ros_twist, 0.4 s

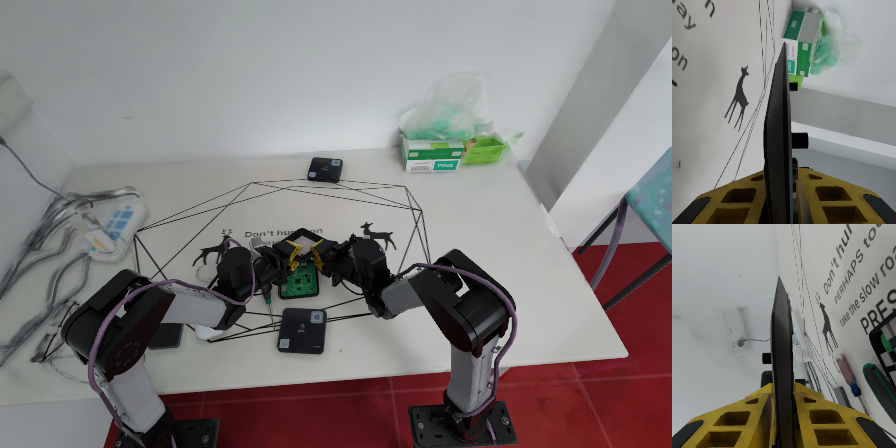R 378 -16 128, 64 74 -19, -27 -1 -96, 12. L 384 30 127, 69 -70 -20, 27 -1 96, 12. Camera -124 -65 846, 63 -1 -77, -5 -100 -3

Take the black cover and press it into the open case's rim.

right_twist: {linear: {x: 0.000, y: 0.000, z: 0.000}, angular: {x: 0.00, y: 0.00, z: 0.00}}
right_gripper: {position: 0.000}
left_twist: {linear: {x: -0.005, y: 0.016, z: 0.005}, angular: {x: -0.01, y: -0.01, z: 0.02}}
left_gripper: {position: 0.036}
